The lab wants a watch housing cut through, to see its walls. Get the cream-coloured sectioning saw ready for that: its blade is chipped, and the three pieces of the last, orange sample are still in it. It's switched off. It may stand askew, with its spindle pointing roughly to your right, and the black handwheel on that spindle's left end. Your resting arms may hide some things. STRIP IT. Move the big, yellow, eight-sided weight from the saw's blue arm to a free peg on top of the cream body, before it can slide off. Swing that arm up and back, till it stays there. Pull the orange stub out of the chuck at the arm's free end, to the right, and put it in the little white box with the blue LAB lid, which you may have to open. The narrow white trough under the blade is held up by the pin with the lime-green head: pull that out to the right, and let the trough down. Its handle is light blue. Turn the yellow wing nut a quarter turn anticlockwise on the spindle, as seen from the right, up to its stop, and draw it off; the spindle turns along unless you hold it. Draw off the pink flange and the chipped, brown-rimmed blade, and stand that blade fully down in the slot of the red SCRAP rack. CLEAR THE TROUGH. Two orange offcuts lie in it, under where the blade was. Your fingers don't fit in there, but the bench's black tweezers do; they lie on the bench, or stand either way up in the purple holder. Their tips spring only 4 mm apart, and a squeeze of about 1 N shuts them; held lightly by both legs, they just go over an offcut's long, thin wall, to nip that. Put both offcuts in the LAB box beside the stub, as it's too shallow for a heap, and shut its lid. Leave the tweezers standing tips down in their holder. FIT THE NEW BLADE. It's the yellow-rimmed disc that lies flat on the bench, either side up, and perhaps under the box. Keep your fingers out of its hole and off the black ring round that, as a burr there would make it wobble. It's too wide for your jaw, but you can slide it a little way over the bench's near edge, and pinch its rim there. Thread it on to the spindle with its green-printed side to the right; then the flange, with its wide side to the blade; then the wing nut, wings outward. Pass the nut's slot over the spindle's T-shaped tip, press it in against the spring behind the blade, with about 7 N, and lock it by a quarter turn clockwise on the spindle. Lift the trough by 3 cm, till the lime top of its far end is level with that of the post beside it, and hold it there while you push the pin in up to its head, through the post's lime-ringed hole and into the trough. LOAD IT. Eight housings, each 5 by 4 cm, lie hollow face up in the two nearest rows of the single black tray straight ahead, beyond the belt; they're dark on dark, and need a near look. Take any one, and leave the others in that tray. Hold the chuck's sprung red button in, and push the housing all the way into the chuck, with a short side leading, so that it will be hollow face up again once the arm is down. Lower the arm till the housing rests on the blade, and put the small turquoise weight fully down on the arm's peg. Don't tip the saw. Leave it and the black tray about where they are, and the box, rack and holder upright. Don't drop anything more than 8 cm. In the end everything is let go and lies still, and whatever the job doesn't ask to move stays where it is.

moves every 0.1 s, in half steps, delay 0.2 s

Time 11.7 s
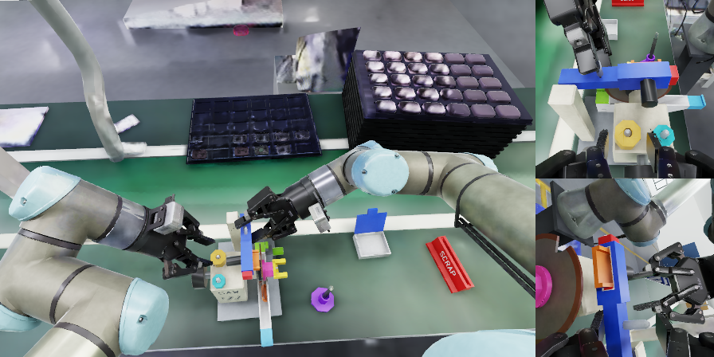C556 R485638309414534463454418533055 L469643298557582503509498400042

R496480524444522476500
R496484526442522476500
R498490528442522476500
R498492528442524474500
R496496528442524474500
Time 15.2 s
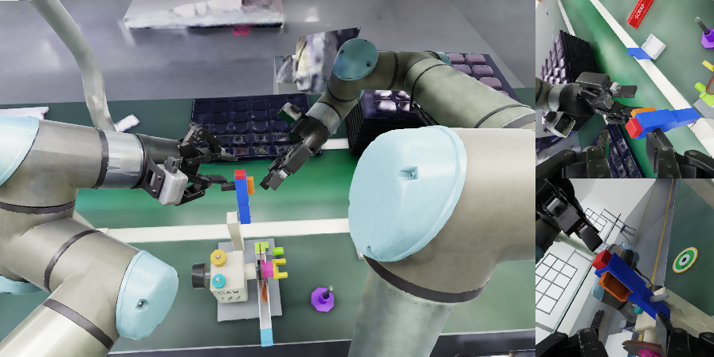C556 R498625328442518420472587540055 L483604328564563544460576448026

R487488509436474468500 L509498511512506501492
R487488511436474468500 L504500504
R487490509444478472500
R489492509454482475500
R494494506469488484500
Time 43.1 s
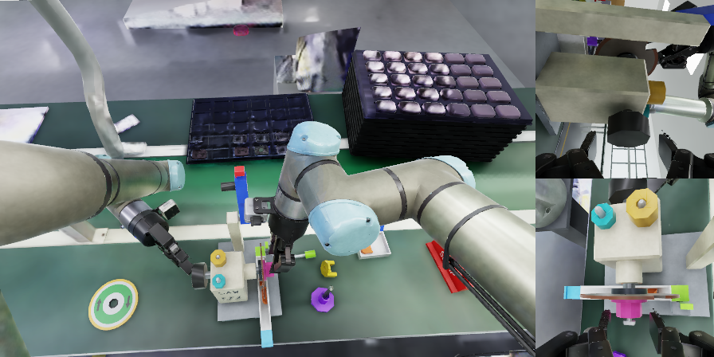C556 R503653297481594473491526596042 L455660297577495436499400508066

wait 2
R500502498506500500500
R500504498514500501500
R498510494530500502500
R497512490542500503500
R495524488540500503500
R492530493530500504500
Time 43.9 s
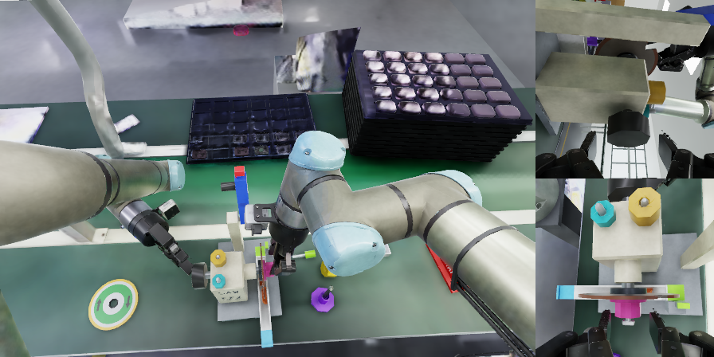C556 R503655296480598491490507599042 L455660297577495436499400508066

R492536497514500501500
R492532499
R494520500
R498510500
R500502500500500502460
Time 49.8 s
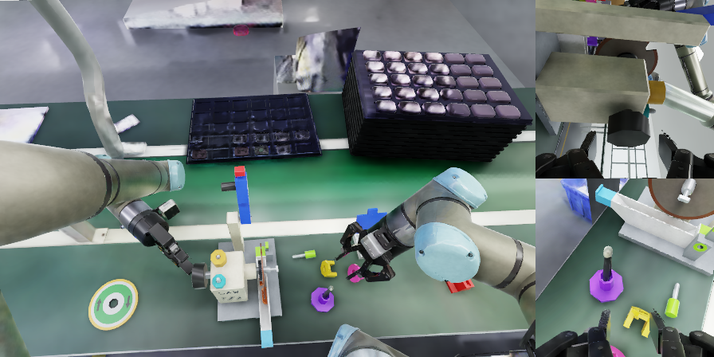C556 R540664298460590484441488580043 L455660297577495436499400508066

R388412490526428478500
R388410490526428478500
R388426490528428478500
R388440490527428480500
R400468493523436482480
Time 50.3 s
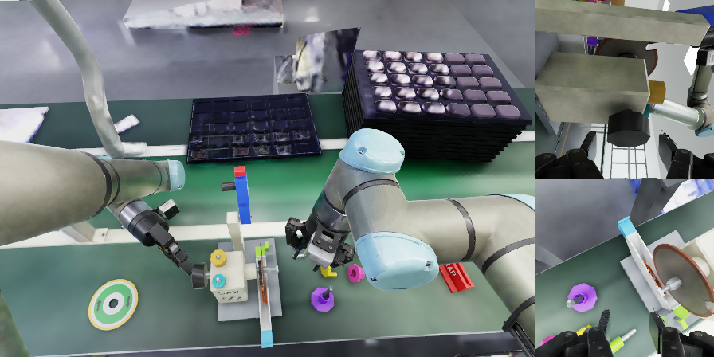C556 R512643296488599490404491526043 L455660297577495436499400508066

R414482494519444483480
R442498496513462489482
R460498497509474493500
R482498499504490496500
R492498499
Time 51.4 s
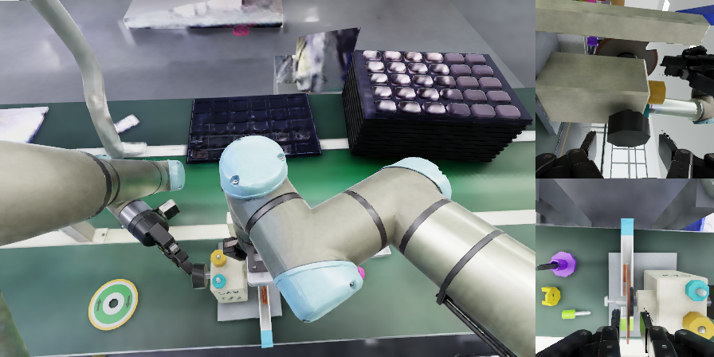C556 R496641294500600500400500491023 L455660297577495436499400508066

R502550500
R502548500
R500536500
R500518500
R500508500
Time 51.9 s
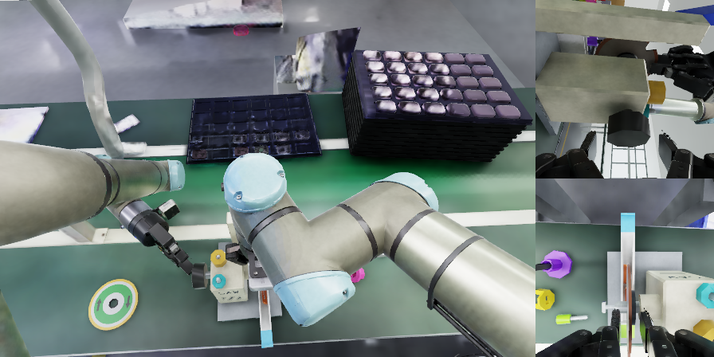C556 R497649295500600500400500491023 L455660297577495436499400508066

R500500500500500500478
R500500500500500500478
R500500500500500500480
R500500500500500500495
hold
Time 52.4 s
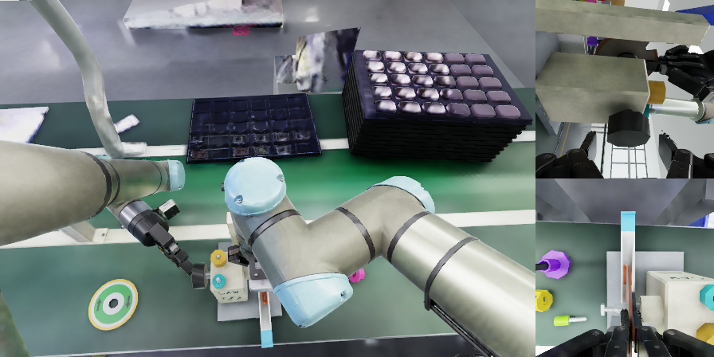C556 R496650295500600500400500491004 L455660297577495436499400508066

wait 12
R506500500
R512498501
R524498502
R528498502
R532500502
R530500502
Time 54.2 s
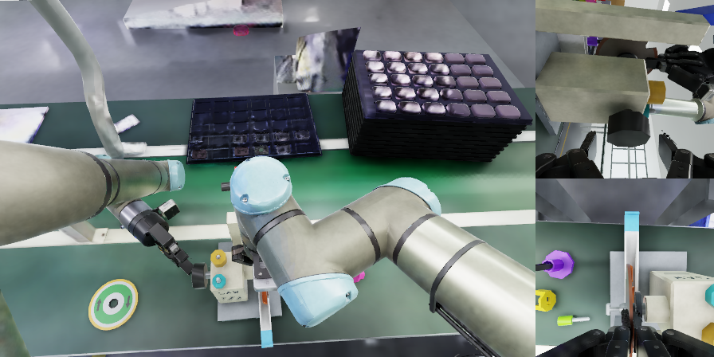C556 R500650295500600500400500491004 L455660297577495436499400508066

R524500502
R518500501
R510500501
R506500500
hold
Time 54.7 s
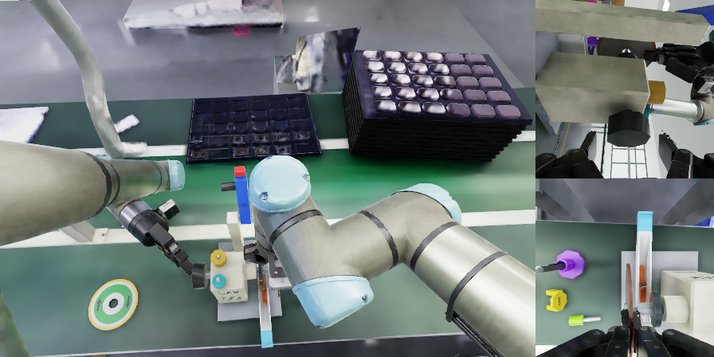C556 R505650295500600500400500491004 L455660297577495436499400508066

hold
R512500501
R522500502
R547500511
R565500520500498500497
R598500539500494500497
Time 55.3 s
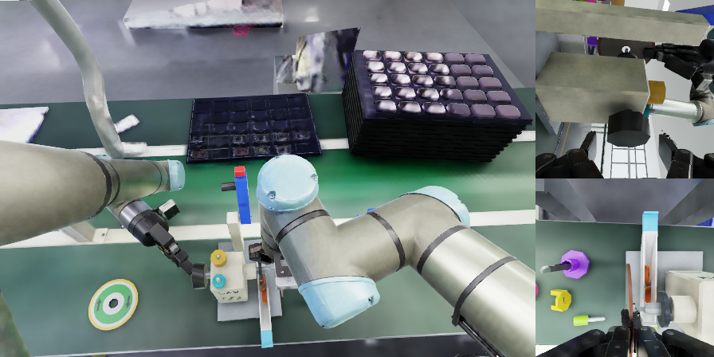C556 R508650296500600500400500491004 L455660297577495436499400508066

R615502550500492500497
R637502555500492500497
R641502554500492500497
R650502538500494500497
R650502528500494500497
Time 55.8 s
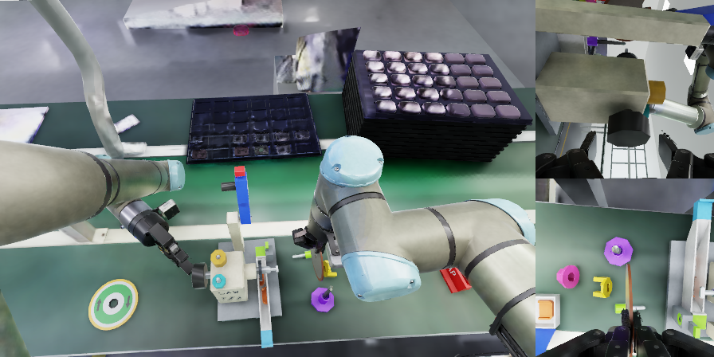C556 R534651306500600500401500486004 L455660297577495436499400508066

R654502511
R652502502
R655504495
R655504495500498500497
R655502495
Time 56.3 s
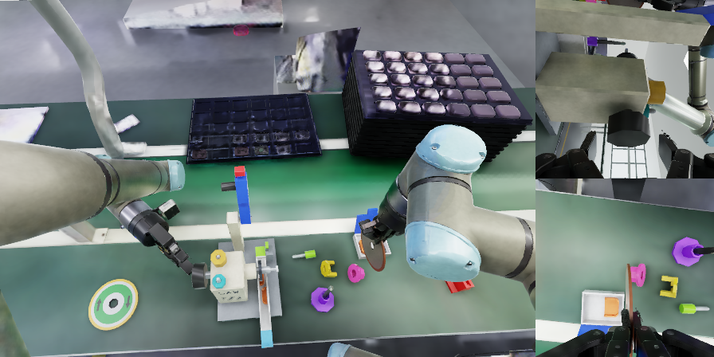C556 R569651309500600500401500483004 L455660297577495436499400508066

R655502495
R655502495500498500497
R655502497
R635502497
R616502498
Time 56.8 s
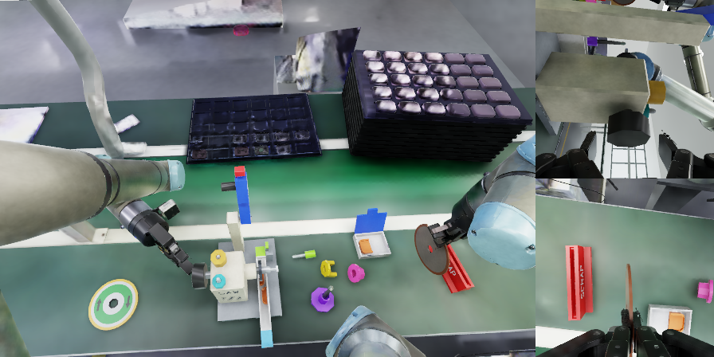C556 R603652308500600500402500481004 L455660297577495436499400508066

R580500499
R562500500500498500497
R530500500
R514500501
hold
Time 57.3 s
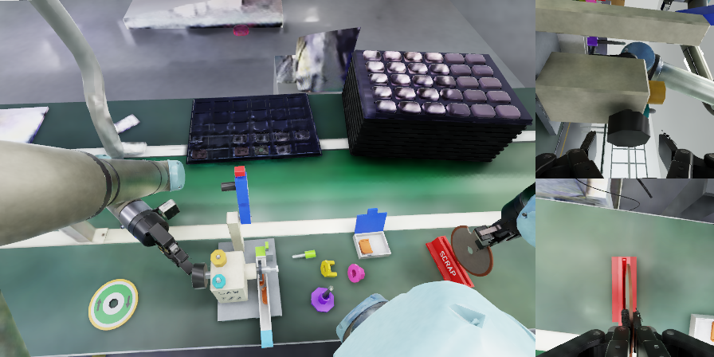C556 R622652307500600500402500481004 L455660297577495436499400508066

hold
R500508500500500502497
R498518500500502504497
R498534500
R498542500
R500546500
R500544500
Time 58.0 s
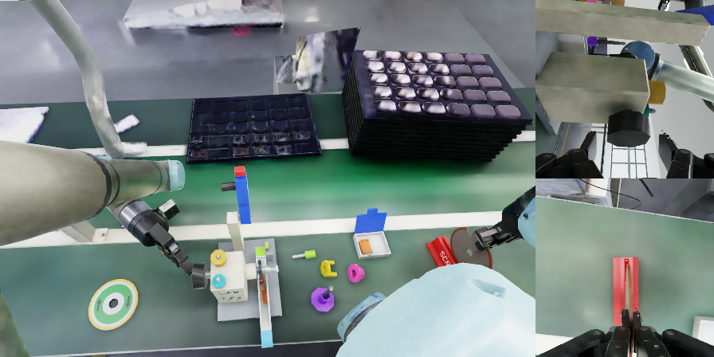C556 R621658307498600499402498481004 L455660297577495436499400508066

R500536500
R500526500
R500514500
R500506500
hold
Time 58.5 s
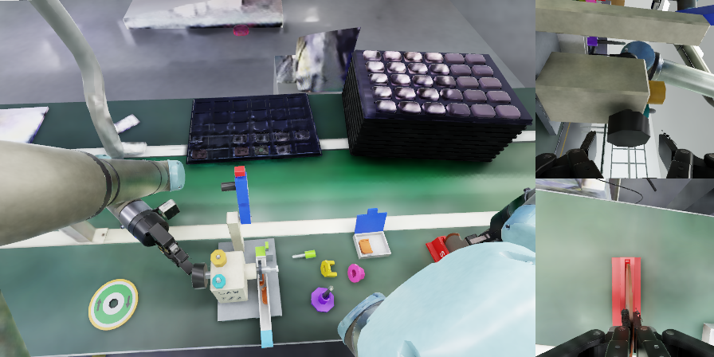C556 R621664307498600499402498481004 L455660297577495436499400508066

hold
hold
R500500500500500500519 L496498496506502500500
R500500500500500500519 L491496489512506503500
R500500500500500500518 L480488473526514508500
R500500500500500500506 L471484460535518512500
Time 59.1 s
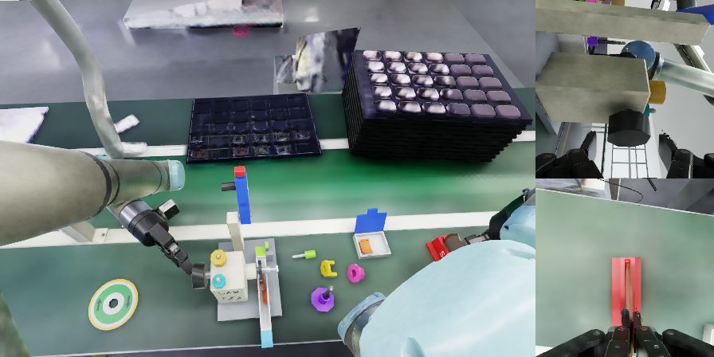C556 R621664307498600499402498481020 L454660295575498434500400503066

R500488500 L472478442553524518500
R500474500 L476478434563526520500
R500452502 L487482427571526521500
R502440502 L491490429573522519500
R489460507502500500518 L503502432575518515500
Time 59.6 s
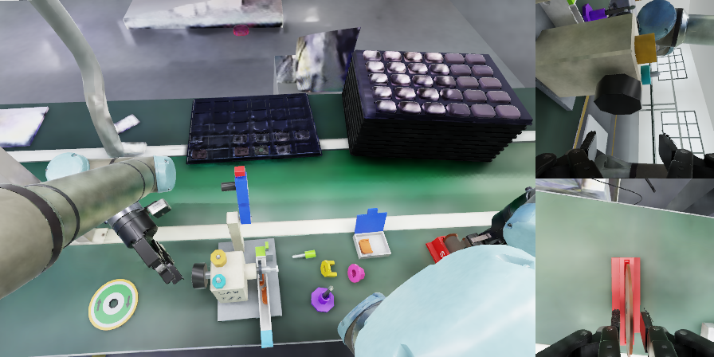C556 R621659307498600499402498481023 L449656282560538430511409459066

R477486512502500500518 L506508438575516513500
R450504503506502500516 L518518447576510507500
R435500490508502501505 L523522455576508503500
R398496471514504501500 L538524467574504497500
R376494463516504501500 L550522475571502493500
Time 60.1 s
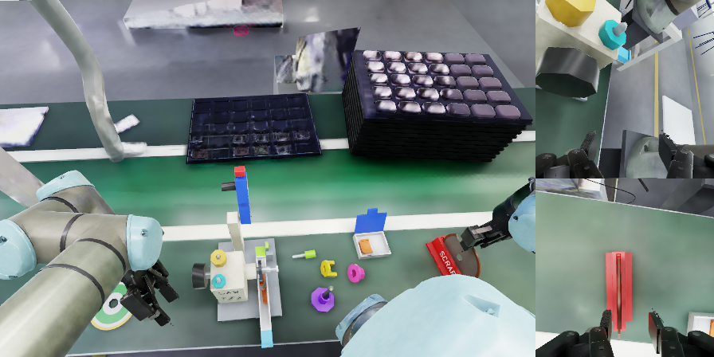C556 R614656308498600502402498482041 L451659270551574456511444418066

R355494456520506501500 L563514486563498488500
R353494456520506501500 L571508491555498486500
R349494456520508501500 L556502496539498489500
R349494458520508501500 L540502497527500492500
R349494456520508501500 L516500501510500497500
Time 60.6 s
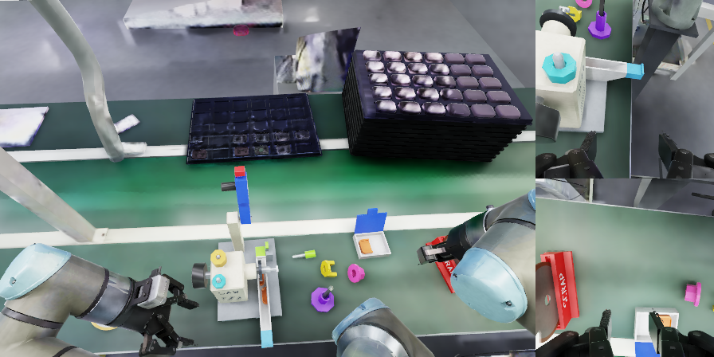C556 R584655299497599516401499486041 L465662267557582494509487401066

R349494456520506501500 L508500501
R353494456520506501500
R353494456520506501500
R372500461518506501500
R386506464514504501500
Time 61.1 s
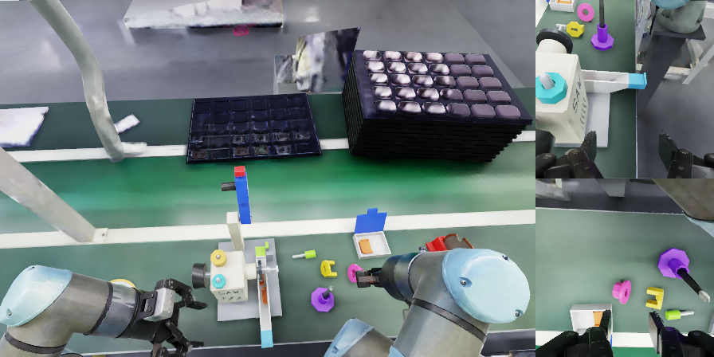C556 R550653289497595532400500492041 L466662267558581498509491401066

R430536469510504501500
R458560471506502500500
R487562479
R495546486
R500522494
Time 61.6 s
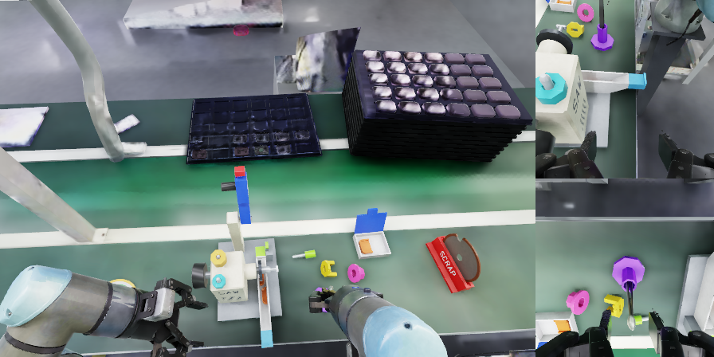C556 R534661282498592539400500495041 L467662267558581498508491401066

R500510498
hold
hold
hold
hold
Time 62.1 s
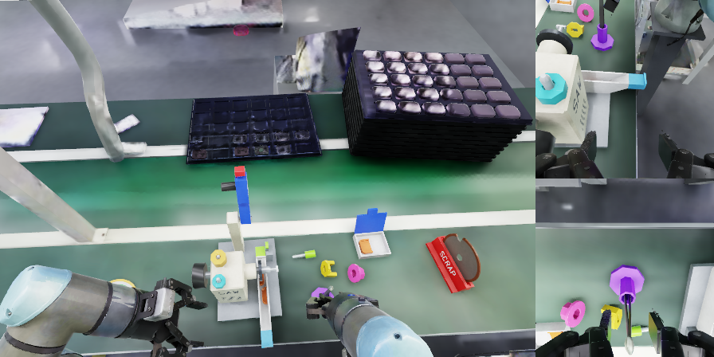C556 R534664281498592539400500495041 L467662267558581498508491401066

R500506504502506500483
R499514508502512500483
R499532514500524500484
R501542518498530500500
R501550518496524500500
R501546516498512498500
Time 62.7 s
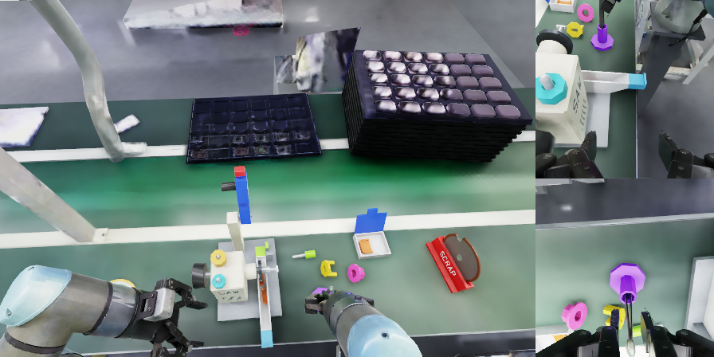C556 R534669284503592540400500509024 L467662267558581498508491401066

R501538512498502498491
R501530510500500500491
R502516506500500500486
R502508502500500500494
R500500498500500500495
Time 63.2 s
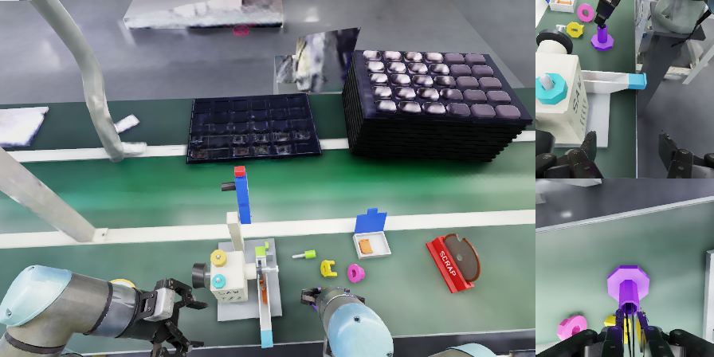C556 R535676287505592539401500512015 L467662267558581498508491401066

hold
hold
hold
hold
R500502500500500500507
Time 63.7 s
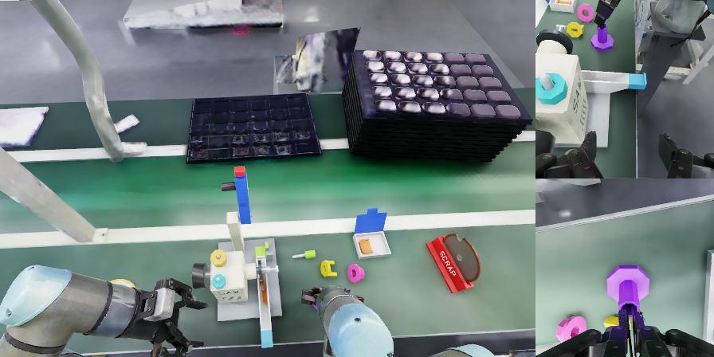C556 R535676287505592539401500512010 L467662267558581498508491401066

R500502500500500500507
R500500500500500500506
hold
hold
hold
R500498502500500500493
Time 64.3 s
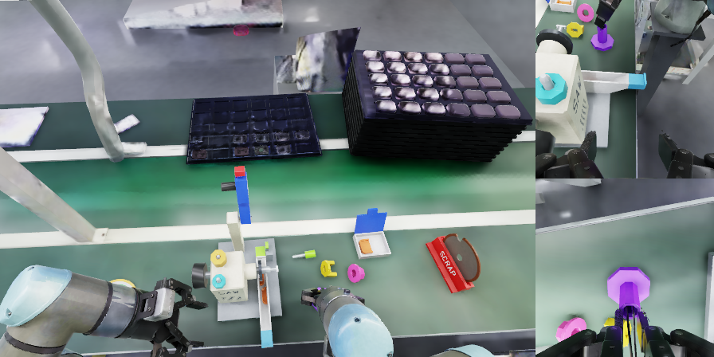C556 R535676286505592539401500512017 L467662267558581498508491401066

R500500502500500500493
R500500500500500500493
hold
hold
hold
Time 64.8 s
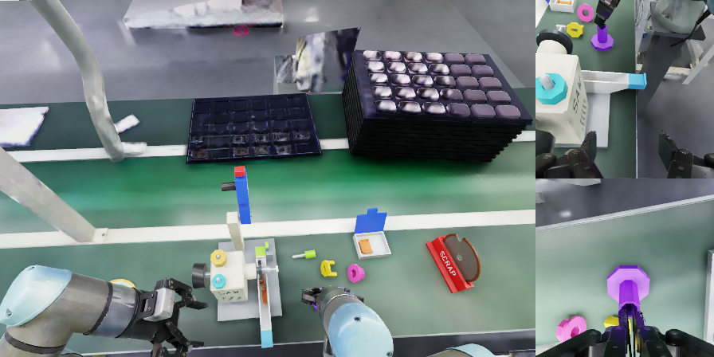C556 R535676287505592539401500512009 L467662267558581498508491401066

hold
R500490500
R500478500
R500456502
R500446502
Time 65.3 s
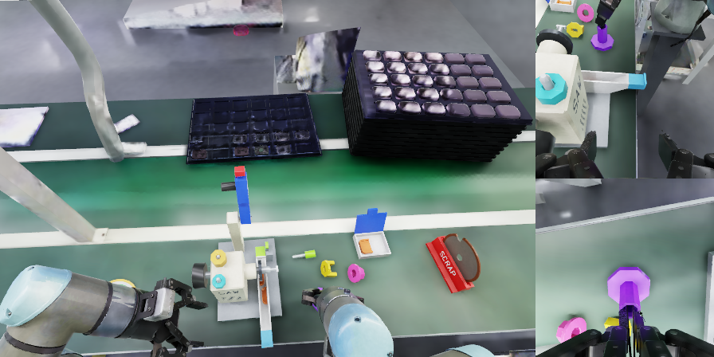C556 R535675287505592539401500512009 L467662267558581498508491401066

R500436502
R500438502
R500448502
R500458502
R500478502
